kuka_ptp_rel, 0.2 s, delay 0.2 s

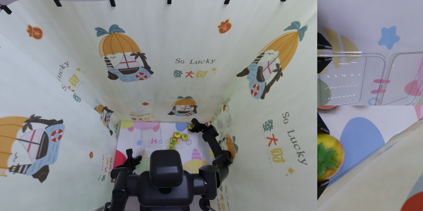R joints -19 -40 36 -66 -11 19 43, 484 -308 48, 34 44 -83, 79 -61 0, 71. L joints 47 17 10 -124 42 53 -1, 200 218 52, 43 -36 -82, 2 -91 41, 12. Camera 55 16 1454, 44 1 -90, -3 -100 -2

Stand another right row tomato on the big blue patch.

R: PTP_REL {A1 -0.25, A2 0.14, A3 0.11, A4 0.52, A5 -0.04, A6 -0.19, A7 0.28}
R: GRIP(85.8)
L: GRIP(2.9)
